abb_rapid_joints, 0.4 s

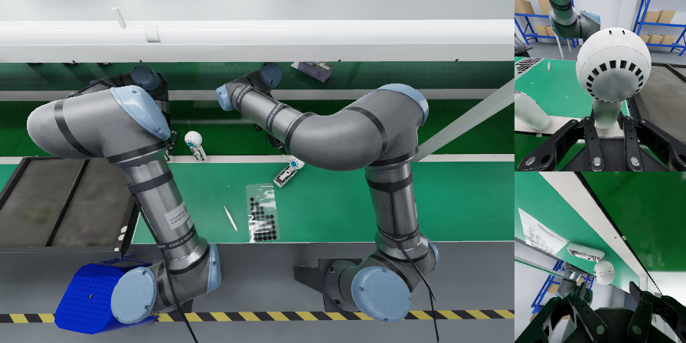R joints -56 -136 -64 -127 87 -22, 501 -141 97, -65 -52 -55, 73 -63 -27, 87. L joints -71 -136 -69 -120 105 186, 500 411 62, -83 -2 -56, -6 100 6, 45. Camera 70 3 748, 44 0 -90, 0 -100 0
T_ROB_R: MoveAbsJ [-55.8,-135.7,-63.7,-127.1,86.5,-21.7], vmax, fine, tool0;
T_ROB_R: g_MoveTo 87.3;
T_ROB_L: MoveAbsJ [-71.0,-135.9,-68.9,-119.7,104.8,185.9], vmax, fine, tool0;
T_ROB_L: g_MoveTo 44.9;

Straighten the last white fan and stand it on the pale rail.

T_ROB_R: MoveAbsJ [-57.5,-137.6,-61.3,-128.8,89.9,-22.9], vmax, fine, tool0;
T_ROB_R: g_MoveTo 87.6;
T_ROB_L: MoveAbsJ [-71.3,-137.0,-67.4,-120.3,105.1,190.5], vmax, fine, tool0;
T_ROB_L: g_MoveTo 4.4;
